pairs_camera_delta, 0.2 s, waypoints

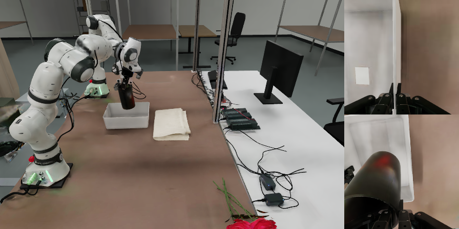R -327 -160 1481, -31 83 47, -2 49 -87, 11. L -341 -72 1739, 1 92 40, -7 -40 91, 4. Camera 886, 0 -87 -50

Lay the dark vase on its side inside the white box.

R: position x=+13 y=+12 z=+41 rotation rx=+0.6 ry=+6.4 rz=-9.1 grip=-11 | L: position x=+0 y=+2 z=+2 rotation rx=+0.2 ry=-0.1 rz=+0.2 grip=-4
